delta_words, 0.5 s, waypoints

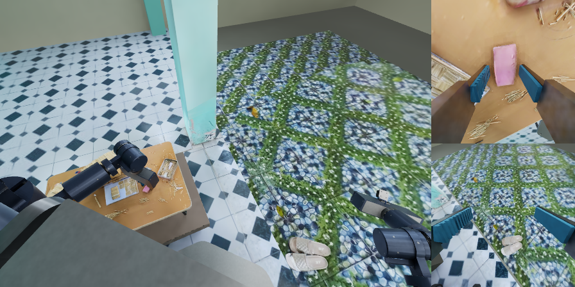R 586 692 289, 28 68 68, 92 1 -38, 92. L -325 839 394, 0 100 0, 91 0 -42, 43. Base. Head 22 52. Camera 860, 1 79 62, 100 -1 0

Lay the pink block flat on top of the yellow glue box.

R left 1 tipaway 0 L left 1 down 8 tipaway 0 close 1 B500500500 E499499
